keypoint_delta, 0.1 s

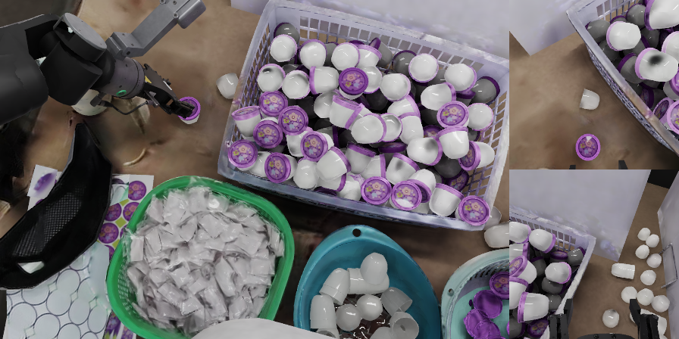R 455 679 265, 0 57 82, 100 -4 3, 70. L -132 761 395, 32 91 27, 65 0 -76, 55. Camera 900, 0 94 33, 100 0 0

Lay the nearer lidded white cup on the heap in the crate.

L494511502502501497496501503
